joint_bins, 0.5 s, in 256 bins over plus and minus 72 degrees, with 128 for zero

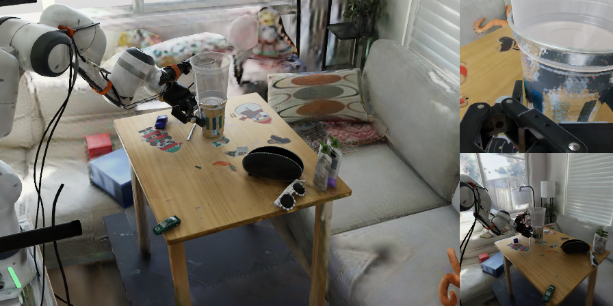R joints 23 24 8 -107 -79 98 -49, 651 96 52, 47 -83 -30, -87 -50 0, 83. Camera 71 -1202 875, 37 75 -56, 90 -44 0

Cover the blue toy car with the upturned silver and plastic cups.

128 127 128 128 128 128 127 225
